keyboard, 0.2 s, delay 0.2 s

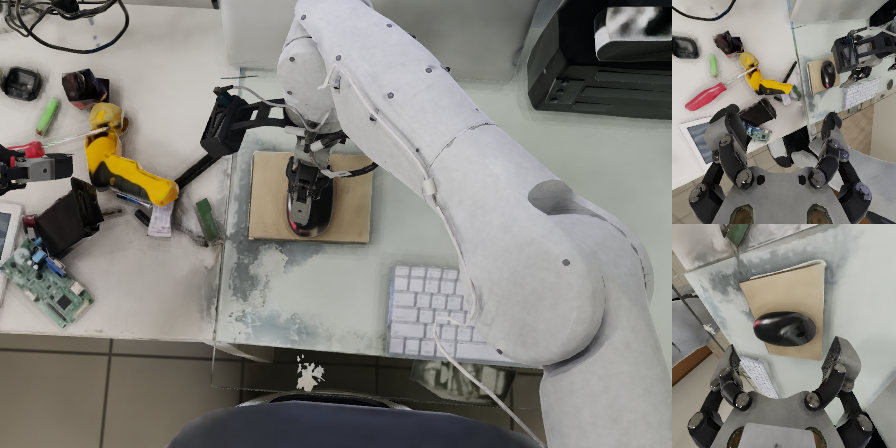R -32 863 245, -12 95 -28, 21 30 93, 119. L -316 717 229, 49 79 38, 87 -41 -27, 101. Camera 915, 0 98 22, 100 0 0

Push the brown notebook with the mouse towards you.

R> f1 q3 j1 L> x1
